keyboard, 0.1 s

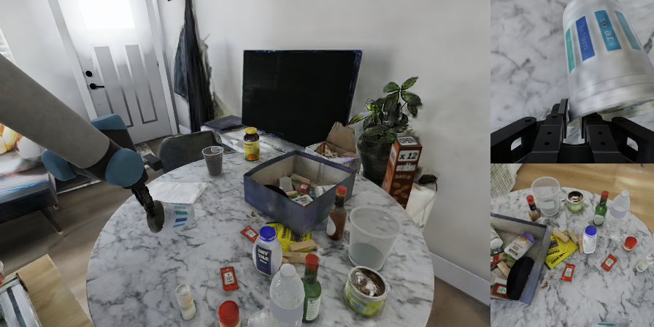R -316 452 585, 15 99 0, 63 -9 -77, 12. Camera 551, -2 46 89, 100 5 0

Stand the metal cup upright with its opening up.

> d1 r3 s2 k1 e3 j3 x12
